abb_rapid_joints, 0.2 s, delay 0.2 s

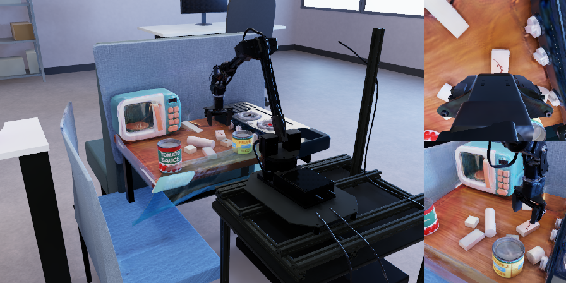R joints -7 27 2 2 61 13, 374 -42 58, -1 1 -100, -37 -93 -1, 50. Camera -681 590 503, 80 -46 -39, -50 -87 0
MoveAbsJ [-7.5,27.3,2.2,2.4,60.7,13.0], vmax, fine, tool0;
g_MoveTo 49.8;

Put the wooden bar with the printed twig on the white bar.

MoveAbsJ [-8.3,28.3,1.4,1.9,59.9,13.8], vmax, fine, tool0;
